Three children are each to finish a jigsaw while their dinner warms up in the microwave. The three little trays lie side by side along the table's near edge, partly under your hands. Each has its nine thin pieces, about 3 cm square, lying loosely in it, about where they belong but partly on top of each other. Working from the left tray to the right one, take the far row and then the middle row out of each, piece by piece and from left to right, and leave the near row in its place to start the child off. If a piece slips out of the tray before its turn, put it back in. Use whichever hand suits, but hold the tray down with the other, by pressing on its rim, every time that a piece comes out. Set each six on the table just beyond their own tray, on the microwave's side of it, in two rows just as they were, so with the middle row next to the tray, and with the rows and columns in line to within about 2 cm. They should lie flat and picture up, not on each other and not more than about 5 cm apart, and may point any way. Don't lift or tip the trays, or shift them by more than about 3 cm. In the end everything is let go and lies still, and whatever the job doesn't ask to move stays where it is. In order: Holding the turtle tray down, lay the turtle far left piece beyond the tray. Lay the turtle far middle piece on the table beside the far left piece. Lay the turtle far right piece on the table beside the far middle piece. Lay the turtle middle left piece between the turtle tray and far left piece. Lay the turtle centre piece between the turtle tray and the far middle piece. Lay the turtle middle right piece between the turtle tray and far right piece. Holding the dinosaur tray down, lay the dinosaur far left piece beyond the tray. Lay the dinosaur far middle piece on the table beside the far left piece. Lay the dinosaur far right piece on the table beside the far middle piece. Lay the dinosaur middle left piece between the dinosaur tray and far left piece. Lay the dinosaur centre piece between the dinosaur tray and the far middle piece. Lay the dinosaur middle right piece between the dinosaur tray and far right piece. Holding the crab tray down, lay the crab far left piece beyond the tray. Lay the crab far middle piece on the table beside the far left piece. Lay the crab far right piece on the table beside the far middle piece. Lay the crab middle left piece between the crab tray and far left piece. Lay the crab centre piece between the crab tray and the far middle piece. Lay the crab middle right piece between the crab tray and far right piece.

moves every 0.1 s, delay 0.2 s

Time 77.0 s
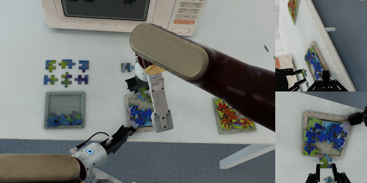C569 R520716336498599510403501475028e577616281 L516721308560558555461581456000e402643260

R502508547504512502500 L499502499
R501511535504510503500 L499502499
R501512517502506502500 L499502499
R501511504 L499502499
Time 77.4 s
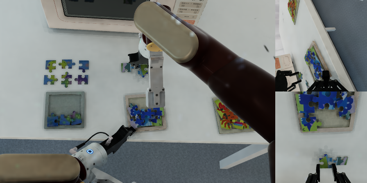C569 R521718355496598517400498491028e568620282 L516721308560558555461581456000e402643260

R499507499500500500514 L499501500
R500505499500500499506 L500500500
R500503499
R500502499
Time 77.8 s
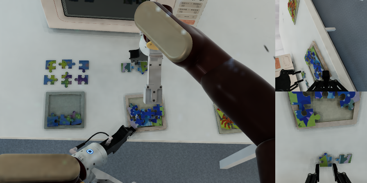C569 R522721358496598518400497494033e564623282 L516721308560558555461581456000e402643260

hold
R500502499
hold
hold
hold
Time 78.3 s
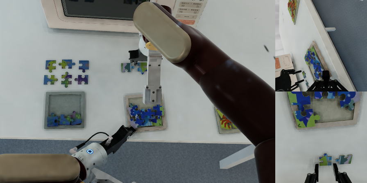C569 R521721358497598518400498494034e564623282 L516721308560558555461581456000e402643260

hold
R500494500
R500489500
R503487492497499500512
R506488483495498499512
R511493470493497498508
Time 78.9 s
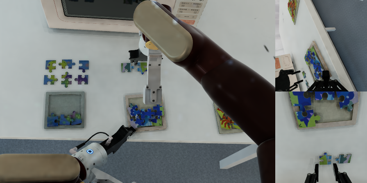C569 R522719357497598517400498494036e566622282 L516721308560558555461581456000e402643260

R514496458492496498500
R516498453491496498500
R516498453491496498500
R513502465492496498500
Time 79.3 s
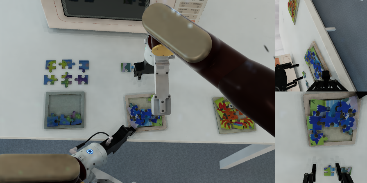C569 R526717342499600506400500491045e575619282 L516721308560558555461581456000e402643260

R510505475493496498500
R505503487497498499500
R502502495
R500500499
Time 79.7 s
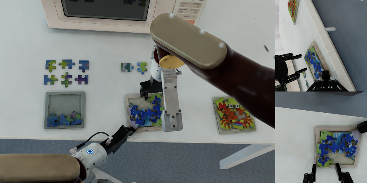C569 R530718329501600496401501486045e582617280 L516721308560558555461581456000e402643260

hold
hold
R500504500 L499502500
R500508500 L499502499
R500508500 L499502499
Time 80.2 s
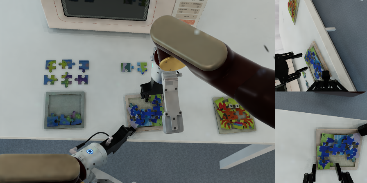C569 R531719329501600496401501485045e582617280 L516721308560558555461581456000e402643260

R499507499 L499502499
R499504500 L499502499
L499502499
R500502500499500500486 L499502499
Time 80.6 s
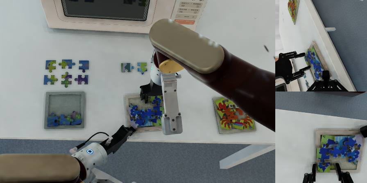C569 R530721329501600496401501485045e581619280 L516721308560558555461581456000e402643260

R500502499499500500486 L499502499
R500501499500500500491 L499502499
R499501498500500500494 L499502499
R499497498499500500494 L499502499
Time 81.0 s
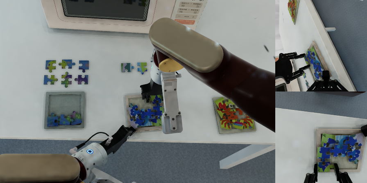C569 R531721329502600496401501485038e581619280 L516721308560558555461581456000e402643260

R500494498499500500494 L499502499
R501487505502501500504 L499501500
R501480511505502501500 L500500500
R501485509504501501500e504487500
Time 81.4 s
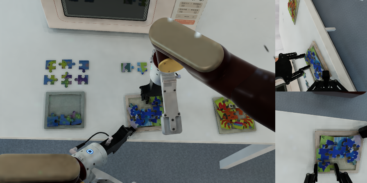C569 R530720328501600495401501486038e581618280 L516721308560558555461581456000e402643260

R501493504e500492501
R501498502
R499498502
R500498502
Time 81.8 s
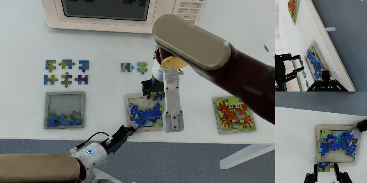C569 R531716330501600498401500487038e583615280 L516721308560558555461581456000e402643260

R500498502
R500498502
hold
hold
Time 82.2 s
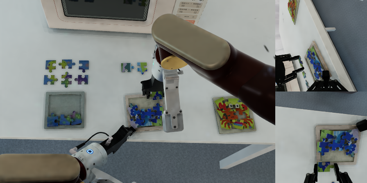C569 R530716330500600498401500487038e583615280 L516721308560558555461581456000e402643260

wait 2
R501501513502502500500 L499502500
R501501526504503501500 L499502499
R501504541506503502500 L499502499
R501507552507504502500 L499502499
R501511545507504501500 L499502499
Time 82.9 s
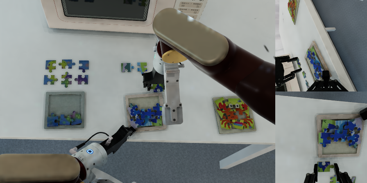C569 R531716339500600503401500489038e580616281 L516721308560558555461581456000e402643260

R501514534506504501500 L499502499
R501513515502502501500 L499502499
R502511503 L499502499
R501507499500500500514 L499501500
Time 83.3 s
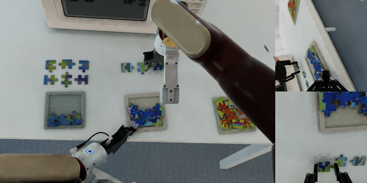C569 R532720355498599513400499494038e570621282 L516721308560558555461581456000e402643260

R500505498500500500506 L500500500
R500503498
R500502499
hold
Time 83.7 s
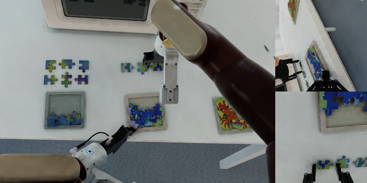C569 R532722356499599513400499494045e569622282 L516721308560558555461581456000e402643260

R500502499
hold
hold
hold
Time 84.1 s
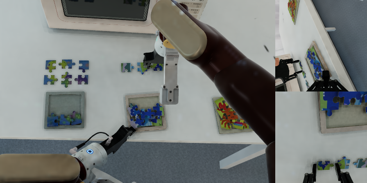C569 R532722356499599513400499494044e569622282 L516721308560558555461581456000e402643260

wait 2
R500494500
R500489500
R497486494498497500492
R493487486497493499492
R486491474496491499495
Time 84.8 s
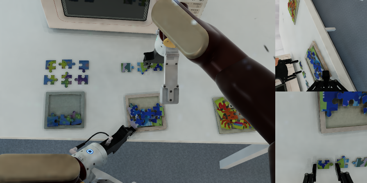C569 R532720355499599512400499494043e570621282 L516721308560558555461581456000e402643260

R482494463494489499500
R479497455493488498500
R477497452494488498500
R478498454494487498500
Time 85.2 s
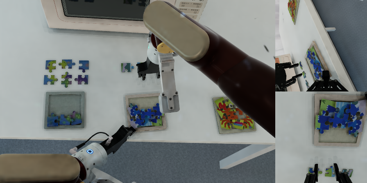C569 R526717343499600504402500480036e572618282 L516721308560558555461581456000e402643260

R481499457494488498500
R485503469495490499500
R489506478496491499500
R495505490498496499500
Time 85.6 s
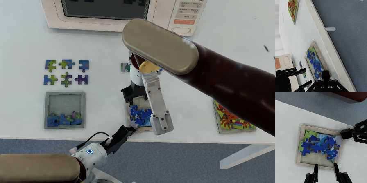C569 R517717325501600495407500464036e573616282 L516721308560558555461581456000e402643260

R498502496
hold
hold
R500504500 L499502500
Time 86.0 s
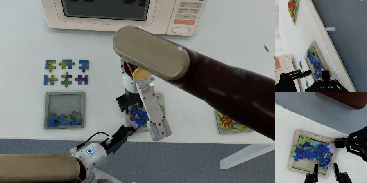C569 R515719321503600492409499459036e571617282 L516721308560558555461581456000e402643260

R500508500 L499502499
R500508500 L499502499
R499506500 L499502499
R499503500 L499502499
R499502500 L499502499
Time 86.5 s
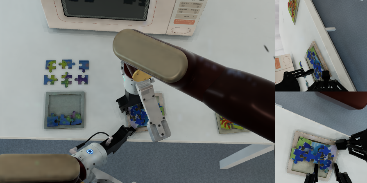C569 R515721321503600492409500459036e570618282 L516721308560558555461581456000e402643260

R500502500499500500485 L499502499
R500502500499500500485e497495501 L499502499
R501501500500500500490e498493501 L499502499
R502500501501500499493 L499502499
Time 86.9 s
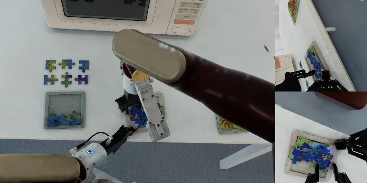C569 R515722321502600491409498459030e570619282 L516721308560558555461581456000e402643260

R502497501501500499493 L499502499
R502494500500500500493 L499502499
R500487504502504501490 L499501500
R498480509504508501490 L500500500
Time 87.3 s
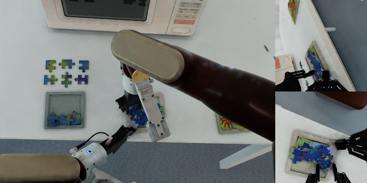C569 R515721321503600492409499459029e569617283 L516721308560558555461581456000e402643260

R498485507502505500504
R500494503
R500499501500500500490
hold
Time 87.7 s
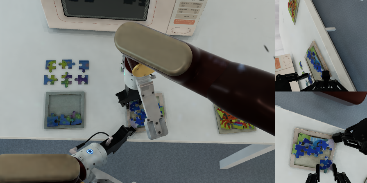C569 R515716323502600494406500466029e571613283 L516721308560558555461581456000e402643260

R499499501501500501504
R497500511502503501500 L499501500
R494500520503507501490 L499502499
R490503534505509501490 L499502499
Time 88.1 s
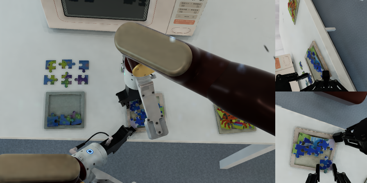C569 R515716324502600495406500466029e570614283 L516721308560558555461581456000e402643260

R488506543506510501504 L499502499
R489511537505510502500 L499502499
R491514528504509502490 L499502499
R496513514502505501490 L499502499
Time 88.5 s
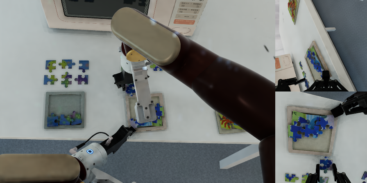C569 R512718338500600502402501478029e562617283 L516721308560558555461581456000e402643260

R498510503501501500504 L499502499
R500506500500500500514 L499501500
R499503500500500500507 L500500500
hold
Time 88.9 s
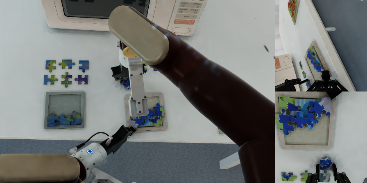C569 R510722344500600505401500484030e556622282 L516721308560558555461581456000e402643260

hold
hold
hold
hold
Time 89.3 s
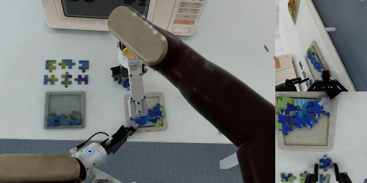C569 R510722344500600505401500484036e556622282 L516721308560558555461581456000e402643260

hold
R499495500
R499489500
R503486496500515499500
R507486492500530497500
R513491480500540496500
R516494472500546496500
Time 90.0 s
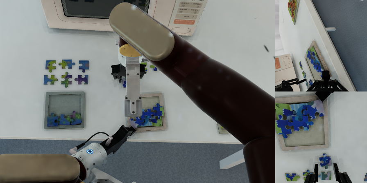C569 R511719342502600505400502501036e559620282 L516721308560558555461581456000e402643260

R520496464499551495500
R520496462499554495500
R519497463500555495500
R520499464499554495500
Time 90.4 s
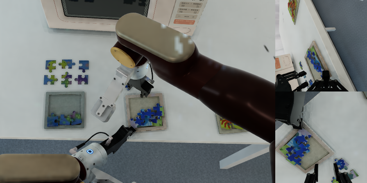C569 R517717332511599500424508565036e569619282 L516721308560558555461581456000e402643260

R515503470499547496500e510496499
R509507480499538497500e503497500
R508503495501518497500
R502500499500504499500
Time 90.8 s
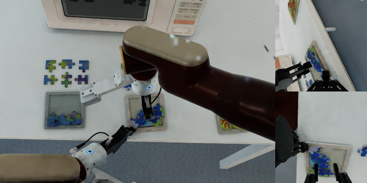C569 R522718320513599490482512598036e576619281 L516721308560558555461581456000e402643260

hold
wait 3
R500504499 L499501500
R501508500 L499502499
R500509499 L499502499
